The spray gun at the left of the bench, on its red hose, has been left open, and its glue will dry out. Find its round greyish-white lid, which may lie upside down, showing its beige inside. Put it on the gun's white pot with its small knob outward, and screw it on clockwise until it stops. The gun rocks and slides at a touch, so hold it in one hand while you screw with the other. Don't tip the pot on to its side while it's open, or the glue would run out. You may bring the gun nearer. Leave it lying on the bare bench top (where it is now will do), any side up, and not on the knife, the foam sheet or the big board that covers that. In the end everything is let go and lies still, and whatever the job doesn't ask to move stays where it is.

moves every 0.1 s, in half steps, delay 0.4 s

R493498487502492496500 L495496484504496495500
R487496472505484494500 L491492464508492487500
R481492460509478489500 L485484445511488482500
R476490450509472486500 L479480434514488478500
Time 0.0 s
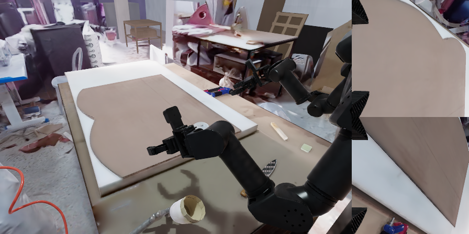C532 R586638550426560530539503592106e680622474 L481637416450559564579500562105e576619335

R481492464507478490500 L482484449509490486500
R483492466510480490500 L481484447509488486500
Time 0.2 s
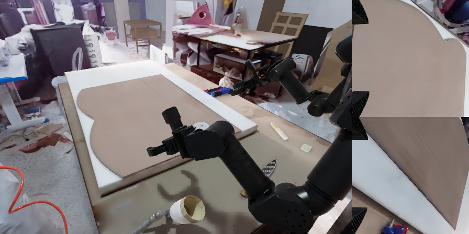C532 R586638549426561529538502593106e680621474 L481637415450559564578499562105e576619335

R479490454511474487500 L485484442512488479500
R480490462507478490500 L482482449509490486500
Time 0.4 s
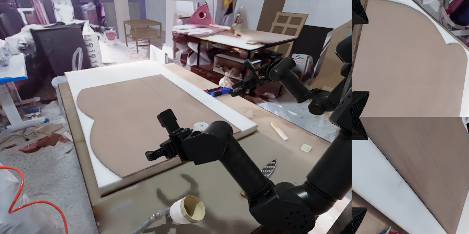C532 R583637544427564523528497596106e682620477 L480635409453560565575488565105e575618334

R483492466507480490500 L482482449511490485500
R479492454511474487500 L484486440514488478500
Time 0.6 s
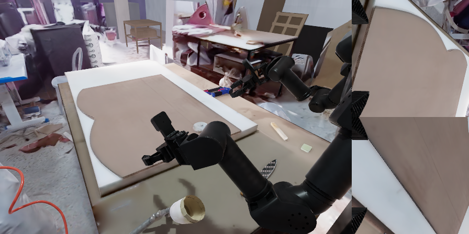C532 R582637541427566520521493598106e684618480 L478634403454561565572482567105e573616333

R483492463507480490500 L481484447509488486500
R480490462509478489500 L486484451508488484500
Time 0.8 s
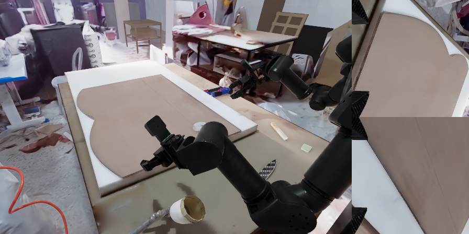C532 R579636536429568516512490599106e685616483 L477632398456561566567474569105e571615333

R478490452511472487500 L488488439511484477500
R484492467509480491500 L483490436509484481500e484456437
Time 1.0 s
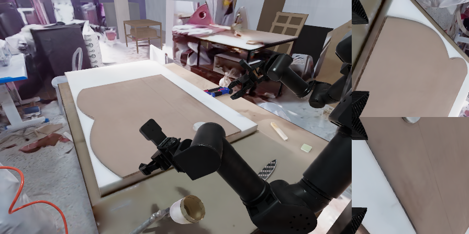C532 R578635534430570513506488599106e685614485 L477632395458561567565469570105e570614332

R481492464509478489500 L486492433508482480460e488460447
R475492452511470485500 L491498433507480475460
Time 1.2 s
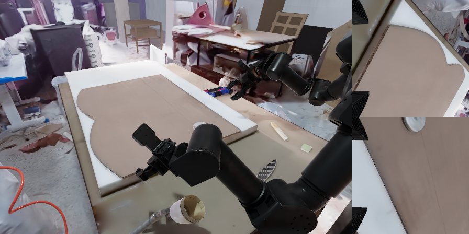C532 R576635529432573510498485599106e684612488 L474630388458561567559463571105e568612331

R470492448513466483500 L494502430506478474460
R469496451513468483500 L497504438504476475468
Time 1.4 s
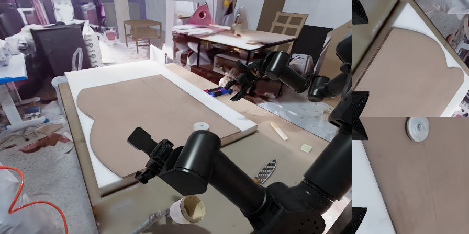C532 R574634524435576505486481597106e683608492 L474628383460562568553455572105e566607324

R466498450514468485500 L502510444500474476485
R465498449514468485500 L506514451498474477493
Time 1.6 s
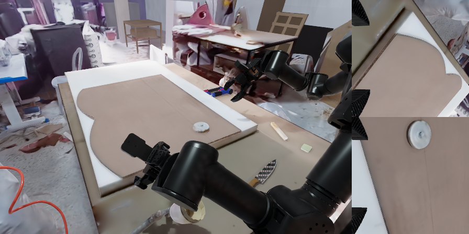C532 R572633519438579502477480595106e682605495 L473627377460563567545450574094e564603319

R464502450513468483500 L511516457499474478500
R461504449513466483500 L513518463499474478500e525498462
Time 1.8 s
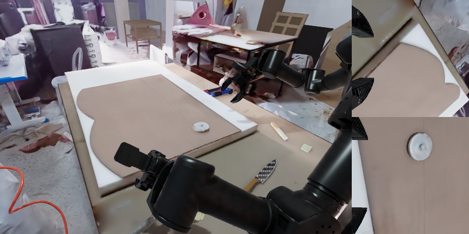C532 R569633514443582498464478591106e678601498 L472627371461565565533445576066e563600316

R460506452513466483500 L516524464495474476500e528490447
R459508453513468483500 L520534456488476477500
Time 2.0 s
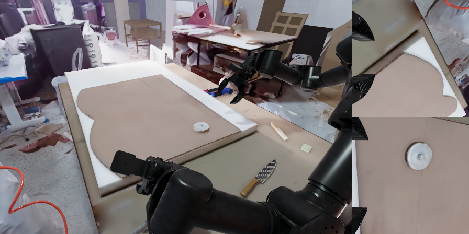C532 R566633509448585495453476585106e674597500 L473628365460570560521443580056e563599315

R457510454513468483500 L522532462491478477500
R457510454513466483500 L517522463494476477500
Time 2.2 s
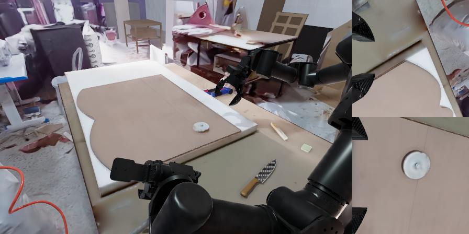C532 R562633503454588493442476577106e669593501 L473629361460572557509442581055e564599314

R457510454513468483500 L516520464494476477500
R457510454513468483500 L516520464494476477500e519484464
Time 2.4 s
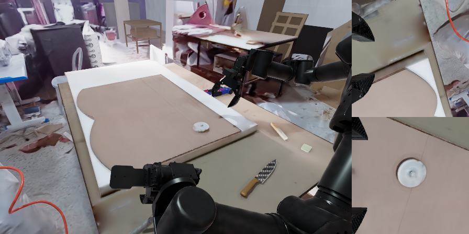C532 R558634498460591492431476569106e662590501 L475631357461577551496443582055e567598309

R457510454513468483500 L516520464495474479500e519478459
R457510457513468483500 L519524459489476478500
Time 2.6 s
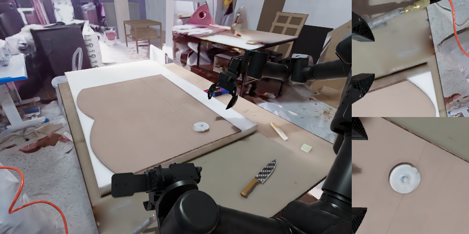C532 R554635493467594491422478559106e656587500 L477633353463581545484446583055e569599307

R475506476509482491500 L514518478495488486500
R479514485507484493500 L507508483497488490500
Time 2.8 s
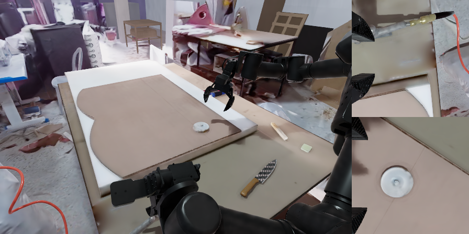C532 R549637488474596492414481548106e649584497 L478635349466585541472449582055e571599305

R478524486509480489500 L511512475497482485500e508472470
R479522481506480488500 L510512480496484488500e507462465
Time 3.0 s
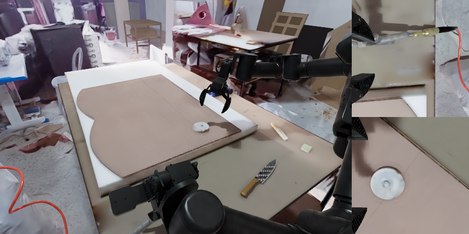C532 R546638484479597493410483540106e643582495 L479636346468587537463452580055e572597302

R486520491506486491500 L508512484493494493500
R490520500505490494500e477480482 L505508496
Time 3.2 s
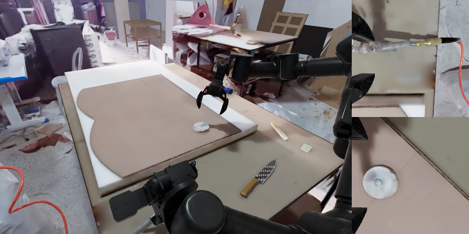C532 R542639481484598495406486530106e637579491 L481638343472590533454457578055e573596301

R493520497504490495500e482482486 Le500472483
R494512505505492496500 Le501464477
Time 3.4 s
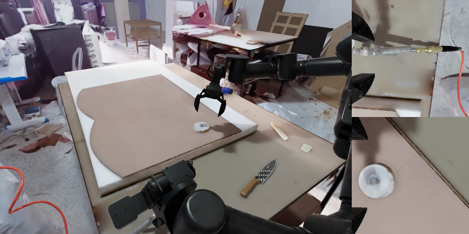C532 R540641479488599496403489522106e633578487 L481639341474591531447460575055e574594298

R493512500505492496500 L504504495
R493512497502492496500 L506506498
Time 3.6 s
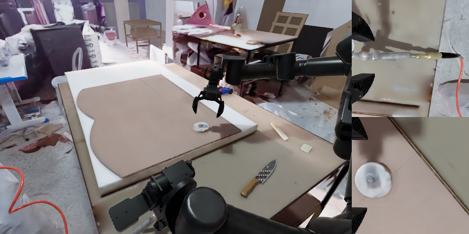C532 R539643478490599497402491518106e631577485 L482640340475593529445462575055e574592297

R493514497502492496500
R493512500503494498500 Le499466481
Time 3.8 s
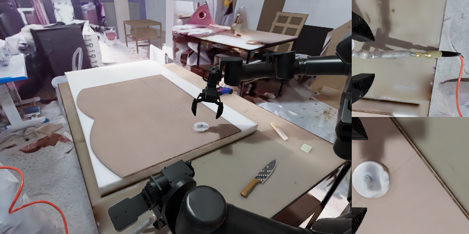C532 R538645478493600498401493514106e629575483 L481639340475592529445461574055e574590295

R494506499 Le498468484
L504504495
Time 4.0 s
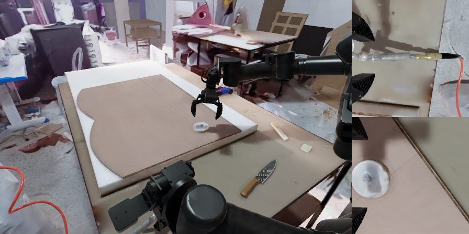C532 R538647478494600499401494511106e627575482 L482640339476593528445463575055e574588294

hold
hold
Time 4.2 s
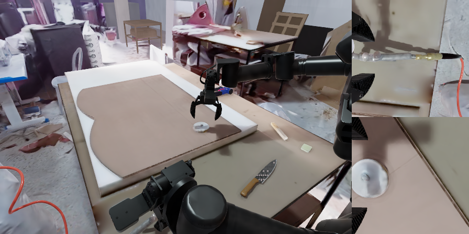C532 R537648478495600499401495509106e626575480 L482640340476593528445463575055e574589294

hold
hold
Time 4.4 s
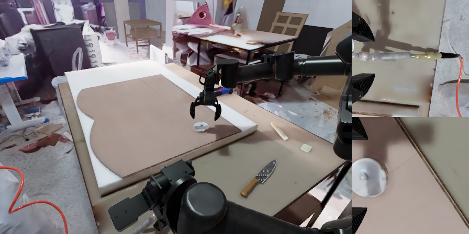C532 R537649477496600500400496508106e625575479 L482640339475593528445463575055e574585293

hold
hold
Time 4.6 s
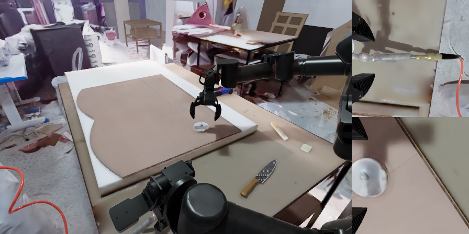C532 R537649477496600500400496508106e625575479 L482640339475593528445463575055e574585293

hold
hold
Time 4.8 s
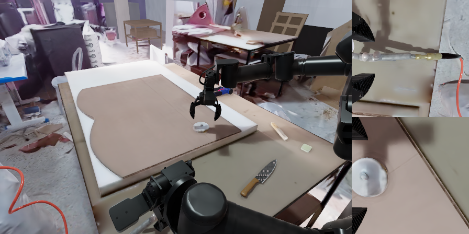C532 R537648477496600500400496508106e625575479 L482640339475593528445463575055e574585292

R495512516501502504500 L497522507
R487524534501502509500 L495544514
